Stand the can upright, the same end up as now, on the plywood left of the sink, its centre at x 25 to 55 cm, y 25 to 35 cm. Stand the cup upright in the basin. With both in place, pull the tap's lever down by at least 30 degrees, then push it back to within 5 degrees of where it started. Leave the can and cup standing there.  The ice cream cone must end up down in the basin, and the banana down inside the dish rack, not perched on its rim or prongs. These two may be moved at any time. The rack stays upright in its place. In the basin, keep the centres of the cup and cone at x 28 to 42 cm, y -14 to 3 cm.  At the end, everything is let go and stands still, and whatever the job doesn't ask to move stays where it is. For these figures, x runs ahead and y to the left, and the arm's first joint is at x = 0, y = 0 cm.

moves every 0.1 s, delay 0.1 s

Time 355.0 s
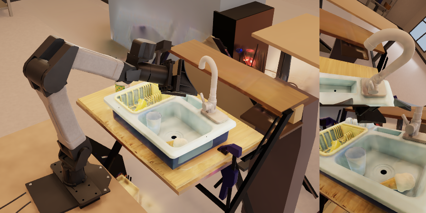C534 R521665515591533524540447425074

hold
hold
hold
hold
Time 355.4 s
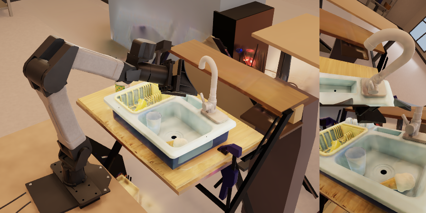C534 R521665515591533524540447425074

hold
hold
hold
hold
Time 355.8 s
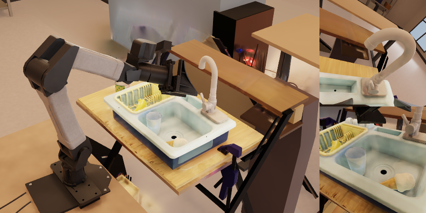C534 R521665515591534524540447425074

done
